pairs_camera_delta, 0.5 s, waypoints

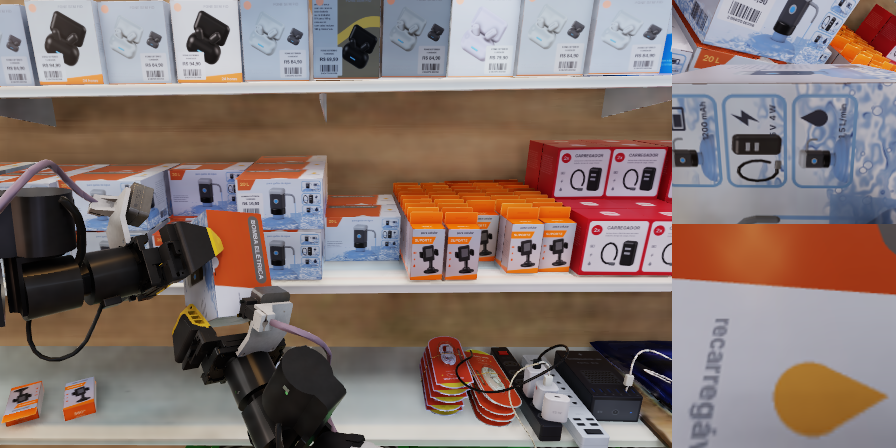R -152 117 575, -50 -63 59, 73 5 68, 80. L -181 42 556, 67 -13 73, 66 -34 -67, 86. Camera 577, 0 -96 -26

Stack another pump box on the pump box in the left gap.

R: position x=-1 y=+2 z=+1 rotation rx=-0.1 ry=-0.2 rz=-0.3 grip=+14 | L: rotation rx=+0.0 ry=+0.1 rz=+0.0 grip=-41
